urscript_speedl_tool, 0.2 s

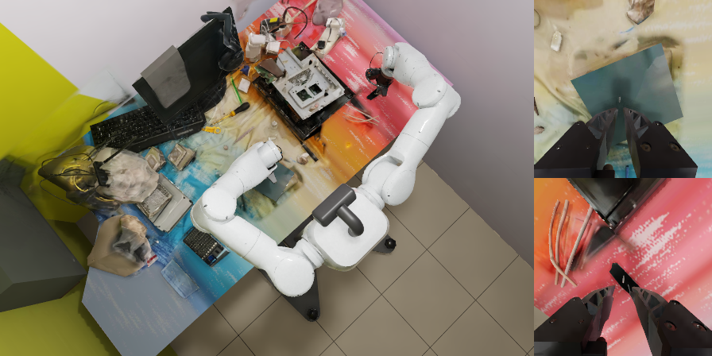R 483 1435 693, 0 100 0, 7 0 100, 29. L -18 1432 318, 0 100 0, 55 0 -83, 9. Camera 1494, -1 98 20, 100 1 0

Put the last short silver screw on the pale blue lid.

speedl(in_tool([0.000, 0.000, 0.000, 0.00, 0.00, 0.00]), a=5) # right
rq_move(158) # right
speedl(in_tool([0.038, -0.008, 0.046, -0.01, 0.00, 0.00]), a=5) # left
rq_move(222) # left
